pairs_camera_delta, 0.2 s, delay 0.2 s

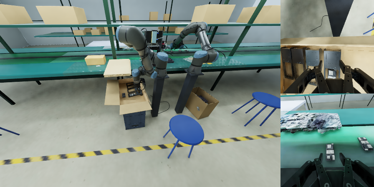R 643 -866 1818, -7 11 99, 99 -7 8, 62. L -20 -34 1193, 11 61 78, 25 75 -62, 63. Camera 1254, 0 -78 -63

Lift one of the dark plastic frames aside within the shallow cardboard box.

L: position x=+3 y=+7 z=+4 rotation rx=+0.0 ry=+0.5 rz=+0.4 grip=+22
